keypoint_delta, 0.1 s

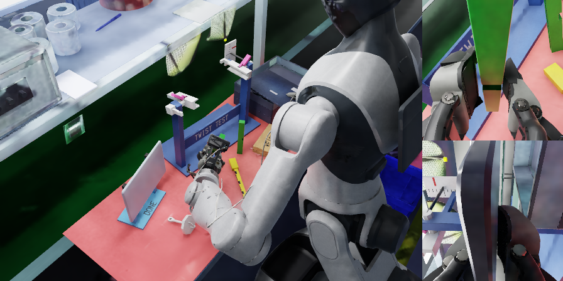R 312 980 1276, -66 -2 75, -1 100 2, 9. L 10 989 982, 13 12 98, 91 38 -17, 18. Camera 1140, 0 69 72, 100 0 0

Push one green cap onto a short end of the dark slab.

R505488499499500498499482499 L496497495490493501517502497
